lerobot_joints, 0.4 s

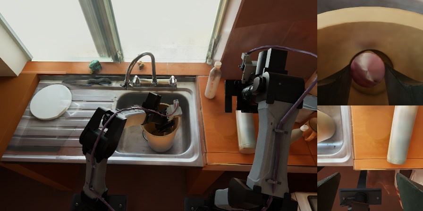R joints -12 85 111 -86 -5 -10, 276 -279 325, 51 -2 -86, -2 -100 1, 87. L joints -27 119 70 -7 34 40, 374 -47 6, 16 -71 -69, -98 -21 0, 47. Camera -81 -29 872, 55 4 -83, 4 -100 -2
{"right_j1.pos": -11.8, "right_j2.pos": 84.8, "right_j3.pos": 111.5, "right_j4.pos": -86.2, "right_j5.pos": -4.6, "right_j6.pos": -9.5, "right_grip.pos": 100, "left_j1.pos": -27.4, "left_j2.pos": 119.4, "left_j3.pos": 70.2, "left_j4.pos": -6.9, "left_j5.pos": 34.0, "left_j6.pos": 40.1, "left_grip.pos": 54}

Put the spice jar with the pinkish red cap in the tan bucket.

{"right_j1.pos": -11.8, "right_j2.pos": 84.8, "right_j3.pos": 111.5, "right_j4.pos": -86.2, "right_j5.pos": -4.6, "right_j6.pos": -9.5, "right_grip.pos": 100, "left_j1.pos": -27.8, "left_j2.pos": 121.0, "left_j3.pos": 69.8, "left_j4.pos": -6.2, "left_j5.pos": 33.1, "left_j6.pos": 38.9, "left_grip.pos": 4}
